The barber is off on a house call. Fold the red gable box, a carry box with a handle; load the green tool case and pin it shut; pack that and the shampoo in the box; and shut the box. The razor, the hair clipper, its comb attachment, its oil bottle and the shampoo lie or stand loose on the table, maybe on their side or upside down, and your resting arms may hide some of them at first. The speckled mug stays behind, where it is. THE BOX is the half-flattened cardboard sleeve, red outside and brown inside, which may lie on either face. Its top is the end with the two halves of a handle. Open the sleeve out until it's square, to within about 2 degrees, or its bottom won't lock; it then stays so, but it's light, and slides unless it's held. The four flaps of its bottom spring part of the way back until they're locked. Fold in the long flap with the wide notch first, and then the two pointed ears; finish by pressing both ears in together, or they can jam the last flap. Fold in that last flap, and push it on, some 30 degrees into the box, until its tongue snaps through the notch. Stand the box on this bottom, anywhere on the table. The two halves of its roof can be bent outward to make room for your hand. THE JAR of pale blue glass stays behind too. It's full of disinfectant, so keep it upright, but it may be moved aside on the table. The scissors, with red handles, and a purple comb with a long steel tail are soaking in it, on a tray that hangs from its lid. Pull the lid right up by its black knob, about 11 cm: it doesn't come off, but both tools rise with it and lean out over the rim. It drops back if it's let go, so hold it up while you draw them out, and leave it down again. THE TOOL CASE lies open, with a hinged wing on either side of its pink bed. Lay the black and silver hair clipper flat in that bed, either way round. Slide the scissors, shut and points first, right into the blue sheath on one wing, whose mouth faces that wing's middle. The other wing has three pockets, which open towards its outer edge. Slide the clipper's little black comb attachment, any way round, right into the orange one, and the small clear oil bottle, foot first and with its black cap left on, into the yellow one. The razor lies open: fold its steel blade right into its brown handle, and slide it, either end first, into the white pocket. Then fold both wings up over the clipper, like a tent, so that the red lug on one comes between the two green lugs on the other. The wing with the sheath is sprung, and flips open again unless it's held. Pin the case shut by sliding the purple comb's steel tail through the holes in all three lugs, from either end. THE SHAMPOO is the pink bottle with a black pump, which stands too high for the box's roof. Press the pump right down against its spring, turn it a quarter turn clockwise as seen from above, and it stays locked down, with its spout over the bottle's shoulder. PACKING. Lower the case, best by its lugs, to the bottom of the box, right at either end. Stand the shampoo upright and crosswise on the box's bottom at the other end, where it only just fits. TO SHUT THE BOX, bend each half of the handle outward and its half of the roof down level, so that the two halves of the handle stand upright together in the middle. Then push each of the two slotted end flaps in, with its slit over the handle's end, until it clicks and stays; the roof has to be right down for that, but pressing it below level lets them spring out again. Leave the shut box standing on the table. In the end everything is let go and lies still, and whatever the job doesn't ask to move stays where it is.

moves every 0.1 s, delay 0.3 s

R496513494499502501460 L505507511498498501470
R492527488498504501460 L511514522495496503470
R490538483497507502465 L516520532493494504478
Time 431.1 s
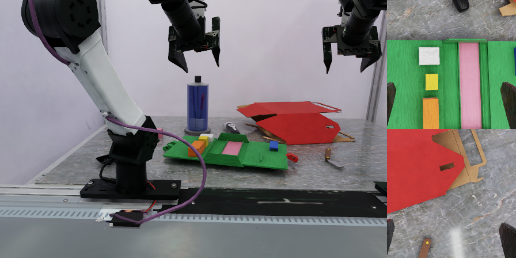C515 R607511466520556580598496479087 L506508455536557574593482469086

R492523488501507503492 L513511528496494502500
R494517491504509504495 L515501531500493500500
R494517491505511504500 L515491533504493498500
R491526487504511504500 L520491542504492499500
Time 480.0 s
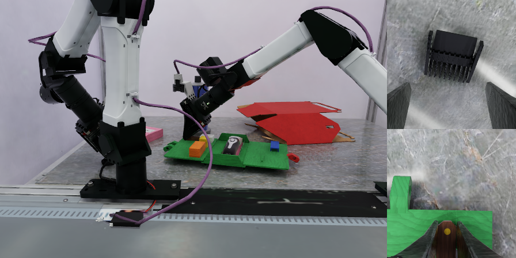C515 R491563467425563522528500596015 L441563434545582534559501419061

R499497501
R499497501
R499497501
R499497501
R499498501
R499498501
R499497501
R499498501
R499498501
R499498501
R499498501
R499498501
R499498501
R499498501
R499498501500500501515 L500485500499496499500
R499498501500500501515 L501470500498491499500
R499498501500500501514 L501471500498491499500
R499493500 L500476502497485498500
R500489500 L503488501495480495500
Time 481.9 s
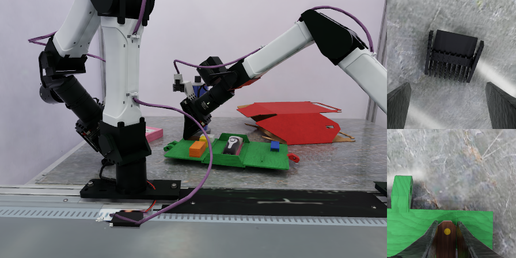C515 R491562467425563522528499596027 L441562434545582534561500421061

R507478498498501501500 L504494500494478493500
R514465496497502502500 L503495501495477494500
R518457495497503503500 L502497502496479495500
R529466493493504505500 L503499503496480496500
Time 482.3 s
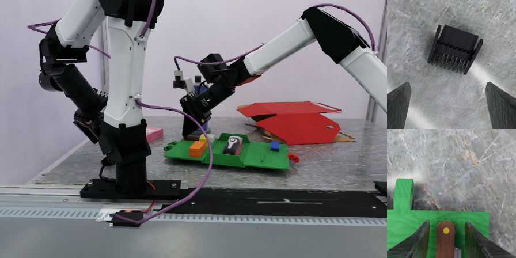C515 R491560467425562522528499596028 L440557434540583538571498429061

R538483490490505506500 L502500504496481496500
R545500488487505506500 L502500504496481496500
R532508491488504505500 L500500503497485498500
R527503495489504508500 L500500503497485498500
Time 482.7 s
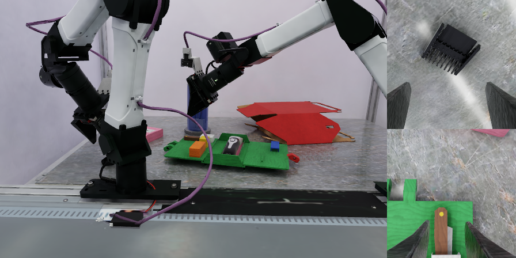C515 R499542466422557526531500595028 L441556434535583542584491447061

R526497497489504511500 L499500503496485499500
R535497496488505512500 L499501502496484499500
R527495499490504511500 L498501502496486499500
R526494501490504512508 L497502501496485499500
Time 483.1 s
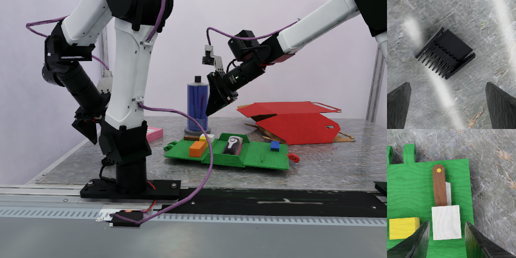C515 R510543465422557526537509592028 L442556434533583545590487459061

R526496500490504513508 L497501502496484500500
R534502497487504513506 L497501502495483500500
R527503499489503511500 L497501502496487501500
R526499501489503512500 L495501502496486500500
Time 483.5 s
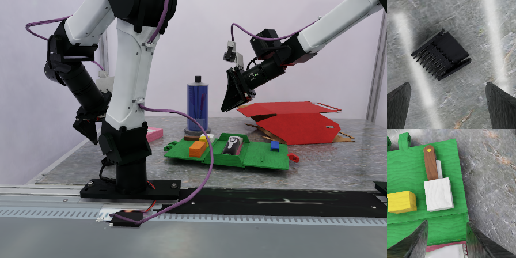C515 R523540465418549528543521588036 L443556434528584546595482474061

R526499500489503513500 L496502502496484500500
R534501499487504513500 L496502502496482500500
R526502500489503510500 L496501502497486501500
R525501501490502511500 L495500503497486501500
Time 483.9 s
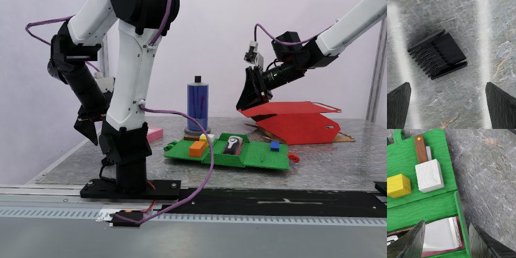C515 R533539466416544531547531583036 L443556435525585546597479486061

R525502500489502512500 L494501503496485501500
R534505499487503513500 L495501503496483500500
R541505503486504514500 L495501503495481500500
R540503504486504515500 L495500503496480500500
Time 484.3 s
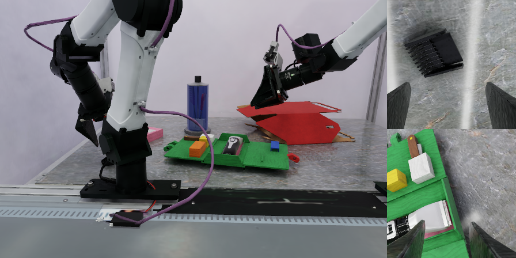C515 R545537468414537534548543576036 L444556434520586546597476502061

R536502503486503515500 L495501503496480501500
R535503502486503516500 L494501503496479501500
R536504502486503516500 L494501503495479501500
R536505502486502515500 L493500504495479501500
